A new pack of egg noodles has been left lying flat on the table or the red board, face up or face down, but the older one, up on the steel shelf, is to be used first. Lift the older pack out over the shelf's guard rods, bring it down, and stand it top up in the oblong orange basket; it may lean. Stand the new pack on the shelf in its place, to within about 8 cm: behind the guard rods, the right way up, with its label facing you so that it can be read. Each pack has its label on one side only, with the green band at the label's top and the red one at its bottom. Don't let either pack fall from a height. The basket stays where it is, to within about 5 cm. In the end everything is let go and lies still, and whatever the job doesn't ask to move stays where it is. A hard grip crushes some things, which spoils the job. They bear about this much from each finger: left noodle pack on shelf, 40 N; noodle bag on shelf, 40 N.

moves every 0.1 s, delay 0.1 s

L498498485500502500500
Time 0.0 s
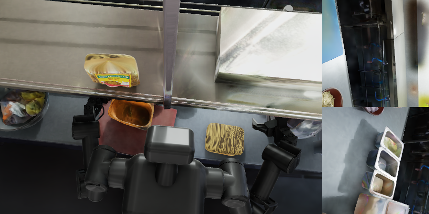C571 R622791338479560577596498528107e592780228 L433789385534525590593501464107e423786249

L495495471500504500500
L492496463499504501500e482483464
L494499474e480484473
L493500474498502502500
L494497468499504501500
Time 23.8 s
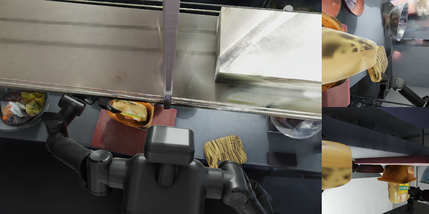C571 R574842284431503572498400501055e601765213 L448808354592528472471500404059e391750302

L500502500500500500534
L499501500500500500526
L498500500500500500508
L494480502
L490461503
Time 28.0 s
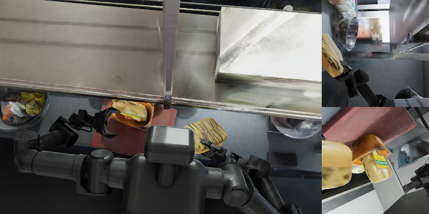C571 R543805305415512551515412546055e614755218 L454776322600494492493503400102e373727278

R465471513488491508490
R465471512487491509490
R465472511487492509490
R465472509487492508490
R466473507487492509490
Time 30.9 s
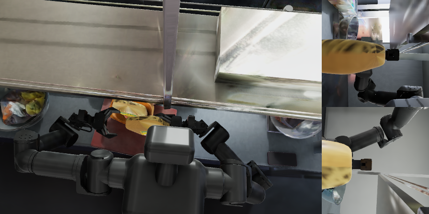C571 R488764319401488506507495600055e599780251 L455777322600495493493503400102e373728279

L524500497
L521499498499501498493
L522499499500500499493
L523497498500501499494
L515497500
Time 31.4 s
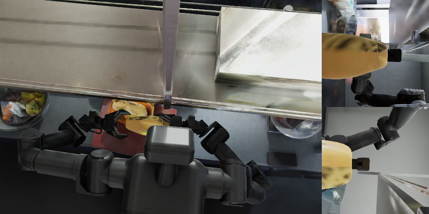C571 R488764319401488506507495600055e599780251 L467777320599492493493501400096e374731280

L512496501501500499488
L512497501501500499492
L511497500501500499491
L509497500
L508497500
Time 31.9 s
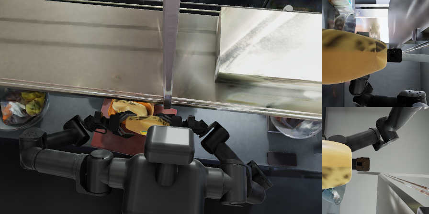C571 R488764319401488506507495600055e599780251 L472777320599492493493501400085e375733282

L509498500
L509498501
L507497501
L504497501500501500492
L502498501500501500492
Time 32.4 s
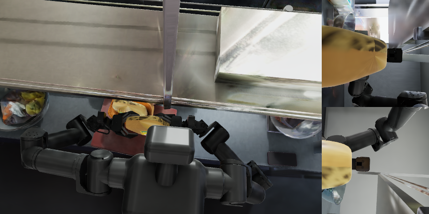C571 R488764319401488506507495600055e599780251 L475776320599492493493501400083e375733282

L500498501501500500484
L500498501501500500484
L500498501501500499484
L500499501500500499484
L500500500500500500484
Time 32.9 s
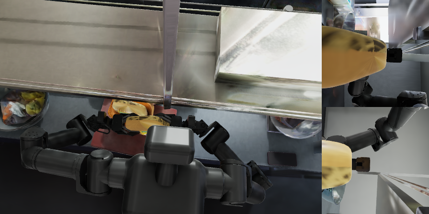C571 R488763319401487506507495600055e599780251 L475776320599492493493501400060e375733282

L501500500500500500484
L501500500500500500484
L501500500500500500484
L501500500500500500492
L501500500500500500492
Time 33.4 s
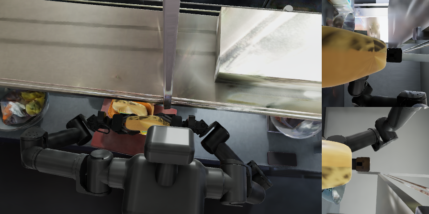C571 R488763319401487506507495600055e599780251 L475776320599492493493501400056e375733282

L501500500500500500492
hold
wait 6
R500501499499499500540
R501501499499499500540
R501502500500500499540
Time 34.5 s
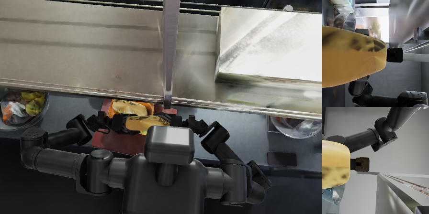C571 R488763319401487506507495600071e599780251 L475776320599492493493501400056e375733282

R501502500500500499526
R500502500500500500513
R500502500499500500506
hold
hold
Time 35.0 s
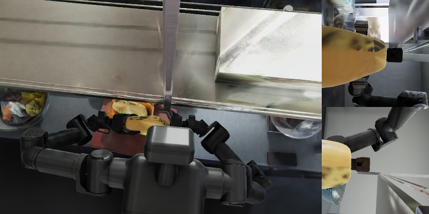C571 R488764319401488506507495600106e599780251 L475776320599492493493501400056e375732282

hold
hold
L484487500500500503490
L467475501500499507490
L459466498501497512490
L461461493501497515490
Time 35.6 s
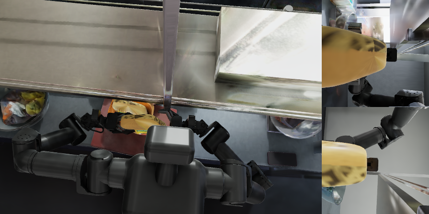C571 R488764319401488506507495600106e599780251 L466768320600500494494500400056e373720274

L466457490501498516490
L469456489502497517490
L476455490502497515490
L480454492501498512490
L486449495501499509490
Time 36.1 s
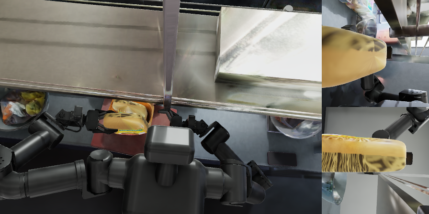C571 R488764319401488506507495600106e599780251 L452745315597523497497500400055e378689252

L489445497501499507490
L493443499501499505490
L495443500501499504490
L497444500501500504490
L498445501501500504490
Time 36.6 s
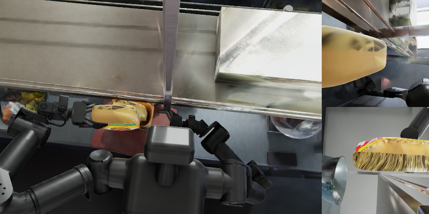C571 R488764319401488506507495600106e599780251 L450719314596528498498500400055e390673238

L497446502501499504490
L497446502501499503490
L497445502501499503490
L497445502501499503490
L497445503501499503490
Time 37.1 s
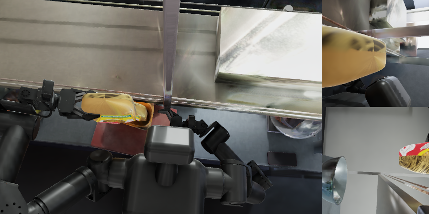C571 R488764319401488506507495600106e599780251 L449687315595531499499501400055e401664232

L497445503
L498451510500500503490e503491510
L499458516e497492518
L500472526
L501485534
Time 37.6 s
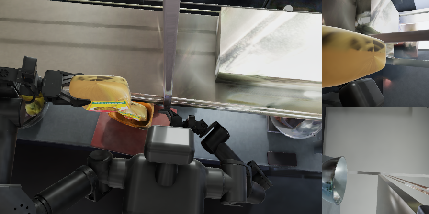C571 R488764319401488506507495600106e599780251 L448665320594534499498502400055e404659237

L501494531
L501497532e490497531
L501499536e490498534
L501500539
L501501525
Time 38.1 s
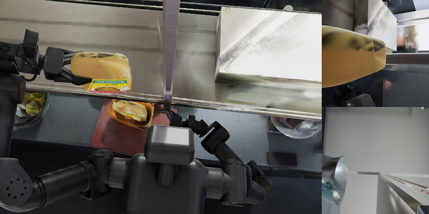C571 R488764319401488506507495600106e599780251 L449662335594534499498502400055e402656251

L501505525
L501507532
L501508532
L501519523
L501530517
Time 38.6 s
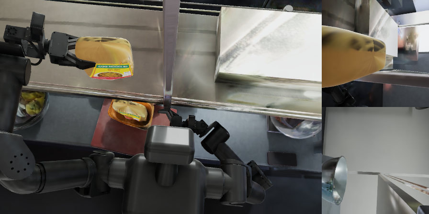C571 R488764319401488506507495600106e599780251 L450666349594534499499502400055e401655264

L500529511
L499529507
L499530504
L499529502
L499523502
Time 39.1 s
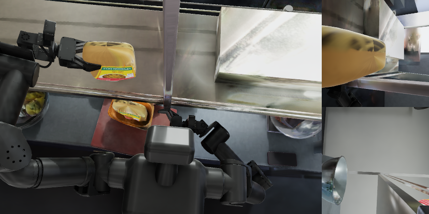C571 R488764319401488506507495600106e599780251 L450681352594534499498501400055e398658268

L499519502
L499516501
L499512500
L499510501
L499509501
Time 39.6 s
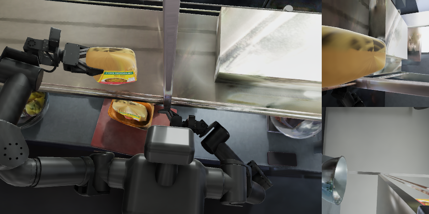C571 R488764319401488506507495600106e599780251 L450687353594534499498501400055e395660269

L499508501
L498508501
L498508501
L499507501
L499504501
